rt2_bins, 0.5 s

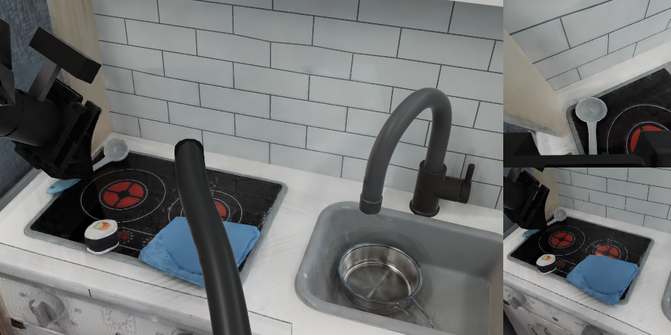R 423 158 83, 72 -22 -66, -39 -91 -12, 34. Camera -118 -270 570, 76 26 -60, 32 -95 0

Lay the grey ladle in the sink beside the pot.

0 128 128 128 128 128 128 138
